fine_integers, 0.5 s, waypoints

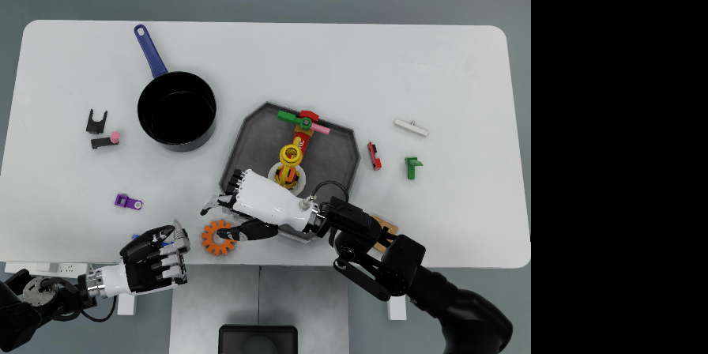R 300 88 190, -49 84 -22, 56 50 67, 42, tips -53 106 197, -55 183 186, -64 128 153, -84 130 144, -104 131 134. L 292 152 154, 81 -46 36, -10 -72 -69, 14, tips 38 131 190, 45 177 196, 56 131 159, 76 135 150, 96 137 141. Camera 181 -6 993, 24 0 -97, 2 -100 0
30009,8770,18999,-2923,-19670,-12437,4219,-5327,10594,19674,-5463,18276,18558,-6355,12831,15266,-8400,13047,14422,-10357,13088,13383,29177,15178,15417,-12854,10210,-23603,1437,3804,13106,19027,4503,17697,19565,5567,13058,15910,7574,13450,15025,9558,13746,14088

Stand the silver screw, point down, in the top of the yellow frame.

29988,8757,18981,-2940,-19662,-12436,4029,-5336,10656,19674,-5466,18261,18563,-6355,12831,15266,-8399,13047,14421,-10357,13088,13383,30782,12834,15475,-16613,5447,-22750,0,3805,13101,19029,4507,17673,19568,5567,13058,15910,7574,13450,15024,9558,13746,14088
